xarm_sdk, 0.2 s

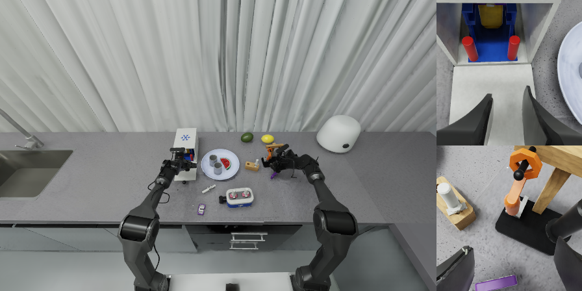R 484 -273 96, 60 27 -75, 50 -86 9, 67. L 491 210 93, 64 -6 -76, -9 -100 1, 25. Camera -64 31 822, 69 0 -73, -2 -100 -2
right.set_servo_cartesian([483.8, -272.6, 95.8, 173.2, -41.0, 34.5])
right.set_gripper_position(577)
left.set_servo_cartesian([491.0, 210.5, 92.6, 179.4, -40.4, -4.9])
left.set_gripper_position(218)

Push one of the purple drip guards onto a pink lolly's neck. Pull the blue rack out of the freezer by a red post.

right.set_servo_cartesian([459.4, -280.0, 74.2, 176.6, -38.5, 37.6])
right.set_gripper_position(587)
left.set_servo_cartesian([524.3, 204.4, 98.6, 179.4, -44.4, -6.8])
left.set_gripper_position(209)
